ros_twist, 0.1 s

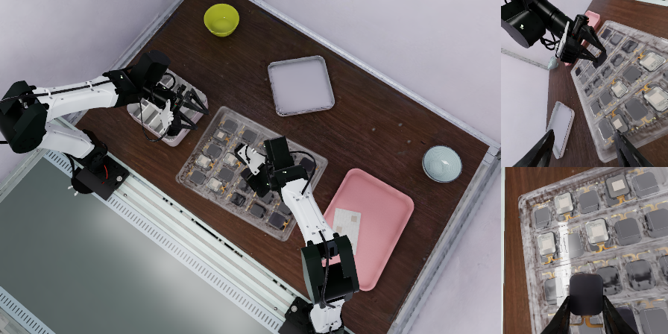R 225 -11 66, -10 51 -85, 98 -10 -18, 33. L 256 189 154, 18 -89 -42, -62 23 -75, 64. Camera -17 -179 1175, 23 16 -96, 58 -81 0

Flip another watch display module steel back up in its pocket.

right_twist: {linear: {x: 0.016, y: -0.006, z: 0.033}, angular: {x: 0.28, y: 0.56, z: -0.28}}
right_gripper: {position: 0.026}
left_twist: {linear: {x: 0.000, y: 0.000, z: 0.000}, angular: {x: 0.00, y: 0.00, z: 0.00}}
left_gripper: {position: 0.064}
